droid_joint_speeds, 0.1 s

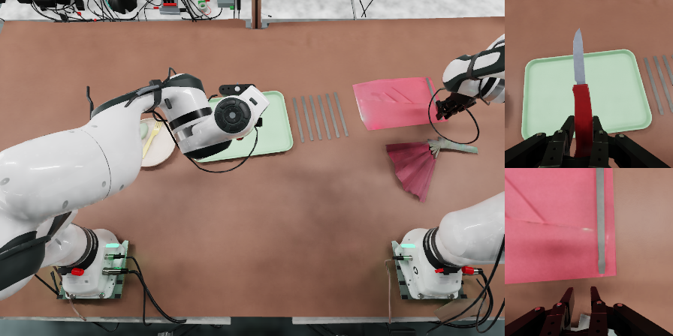R joints -2 18 -15 -135 7 149 -27, 476 -678 61, -5 -2 -100, 10 -100 1, 25. L joints -132 20 73 -130 9 149 -70, 361 57 213, 46 0 -89, 1 -100 0, 27. Camera -97 12 1028, 36 1 -93, 0 -100 -1

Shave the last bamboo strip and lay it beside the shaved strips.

[-0.09, 0.04, 0.02, 0.01, 0.05, 0.09, -0.13, 0.73, 0.00, 0.00, 0.00, 0.00, 0.00, 0.00, 0.00, 1.00]
